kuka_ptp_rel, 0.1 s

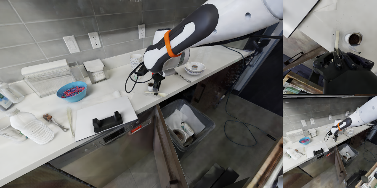R joints 46 32 -37 -106 28 134 135, 635 145 29, 5 3 -100, 63 -77 0, 12. Camera 245 466 451, 67 -37 -65, -52 -85 -5

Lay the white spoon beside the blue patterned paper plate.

PTP_REL {A1 0.06, A2 -0.24, A3 -0.11, A4 0.05, A5 -0.14, A6 -0.27, A7 0.04}
GRIP(0.1)
